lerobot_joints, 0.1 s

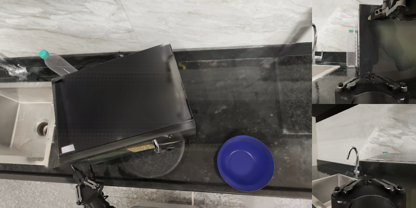R joints -37 80 -21 125 31 -39 25, 456 197 211, 73 68 0, 68 -73 0, 0. L joints 85 -70 -9 -134 -9 12 -38, 456 202 82, 99 15 0, 15 -99 1, 0. Camera 476 -193 885, 27 18 -95, 5 -98 -17
{"right_j1.pos": -36.9, "right_j2.pos": 79.5, "right_j3.pos": -20.8, "right_j4.pos": 124.7, "right_j5.pos": 30.8, "right_j6.pos": -38.6, "right_j7.pos": 24.9, "right_grip.pos": 0, "left_j1.pos": 85.3, "left_j2.pos": -70.2, "left_j3.pos": -9.0, "left_j4.pos": -133.6, "left_j5.pos": -9.1, "left_j6.pos": 12.2, "left_j7.pos": -37.9, "left_grip.pos": 0}

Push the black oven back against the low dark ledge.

{"right_j1.pos": -36.9, "right_j2.pos": 79.4, "right_j3.pos": -20.9, "right_j4.pos": 124.7, "right_j5.pos": 30.7, "right_j6.pos": -38.6, "right_j7.pos": 25.0, "right_grip.pos": 0, "left_j1.pos": 85.0, "left_j2.pos": -70.3, "left_j3.pos": -8.8, "left_j4.pos": -133.3, "left_j5.pos": -9.1, "left_j6.pos": 12.2, "left_j7.pos": -38.4, "left_grip.pos": 0}
